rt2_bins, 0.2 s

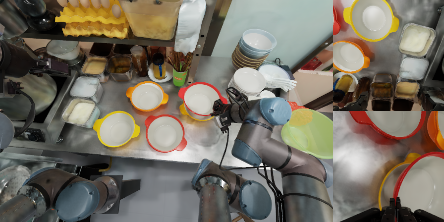R 347 -232 176, 39 19 -90, 81 39 44, 3. L 380 362 426, 48 -1 -88, 0 100 -1, 87. Camera 74 3 769, 44 -1 -90, -1 -100 0

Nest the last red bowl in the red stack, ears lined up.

0 120 139 130 128 129 123 255 128 128 128 128 128 128 2
